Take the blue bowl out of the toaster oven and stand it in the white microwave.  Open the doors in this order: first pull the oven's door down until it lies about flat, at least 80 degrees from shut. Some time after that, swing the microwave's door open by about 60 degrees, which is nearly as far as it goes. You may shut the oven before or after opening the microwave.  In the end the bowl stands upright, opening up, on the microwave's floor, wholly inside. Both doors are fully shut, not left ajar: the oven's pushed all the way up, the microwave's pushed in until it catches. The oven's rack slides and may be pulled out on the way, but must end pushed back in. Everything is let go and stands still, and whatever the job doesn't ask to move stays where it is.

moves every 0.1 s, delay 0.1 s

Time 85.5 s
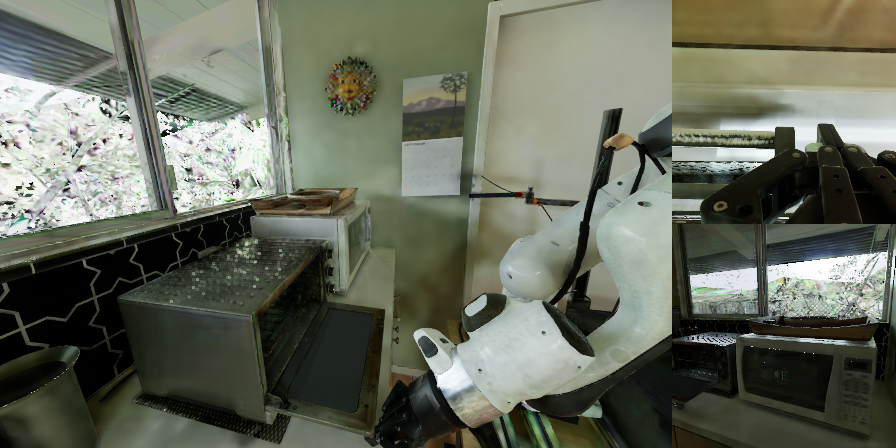C514 R509616326433573517476500403000e638502331

R502500500
hold
hold
hold
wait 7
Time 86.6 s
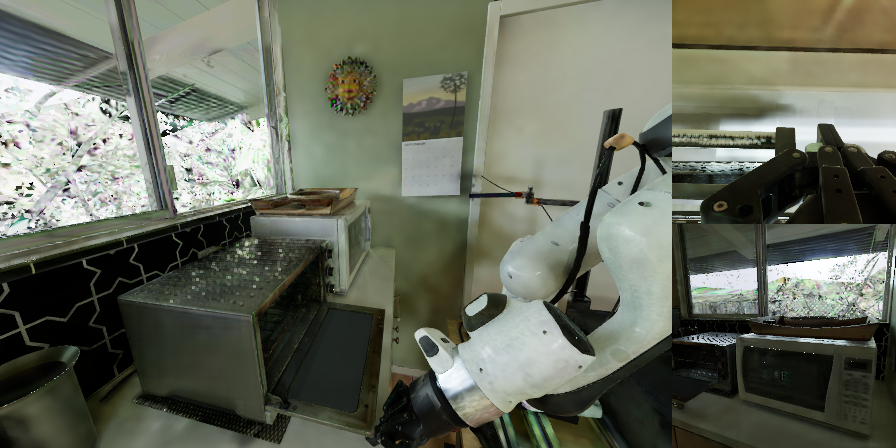C514 R509616326433573516476500403000e638502331

hold
hold
hold
hold
hold
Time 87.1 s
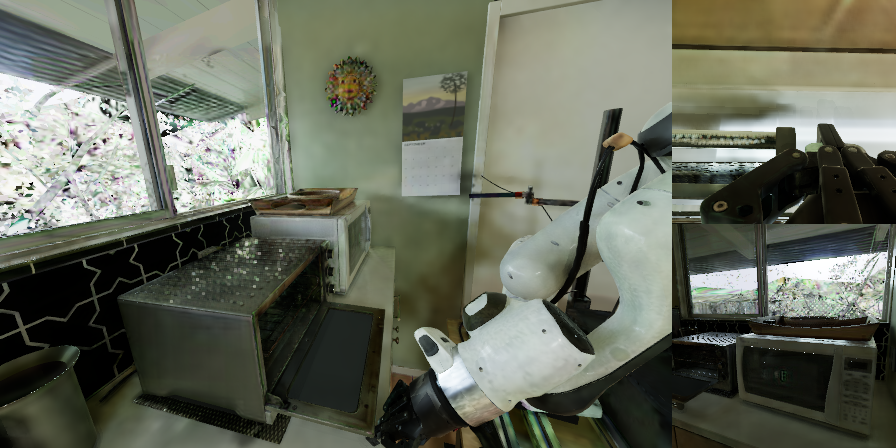C514 R510616326434573516476500403000e638502331

hold
hold
R498488501
R497477501
R497463501
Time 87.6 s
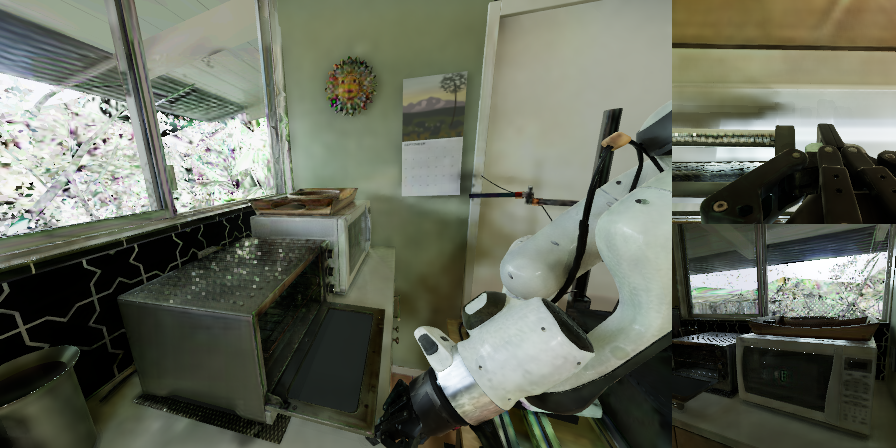C514 R509613326433573516475498403000e639501334

R498456501
R494447502
R490441503502499498500
R481437504502499498500
